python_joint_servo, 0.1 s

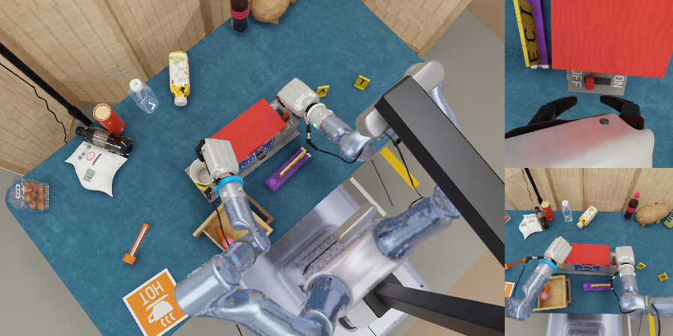R joints 70 -73 23 -114 13 79 -65, 454 -181 149, 0 0 -100, 100 4 0, 31, tips -2 75 130, 0 128 136, -11 89 83, -29 88 80, -49 93 78. L joints -96 -58 5 -122 4 62 65, 461 105 231, 24 16 -96, 81 -58 10, 68, tips 7 52 135, 9 138 143, 16 85 84, 33 86 78, 51 92 73. Camera 204 194 1292, 16 -15 -98, -66 -75 1
right.servo_j([1.225, -1.272, 0.401, -1.991, 0.218, 1.378, -1.129])
right.gripper.move(0.031)
right.move_thumb(-0.002, 0.075, 0.130)
right.move_index(0.000, 0.128, 0.136)
right.move_middle(-0.011, 0.089, 0.083)
right.move_ring(-0.029, 0.088, 0.080)
right.move_little(-0.049, 0.093, 0.078)
left.servo_j([-1.677, -1.011, 0.079, -2.128, 0.073, 1.084, 1.140])
left.gripper.move(0.068)
left.move_thumb(0.007, 0.052, 0.135)
left.move_index(0.009, 0.138, 0.143)
left.move_middle(0.016, 0.085, 0.084)
left.move_ring(0.033, 0.086, 0.078)
left.move_little(0.051, 0.092, 0.073)

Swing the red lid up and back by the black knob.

right.gripper.move(0.029)
right.move_thumb(-0.002, 0.074, 0.130)
right.move_index(0.000, 0.128, 0.137)
left.servo_j([-1.710, -1.098, 0.102, -2.168, 0.147, 1.218, 1.225])
left.gripper.move(0.056)
left.move_thumb(0.008, 0.056, 0.135)
left.move_index(0.009, 0.134, 0.143)
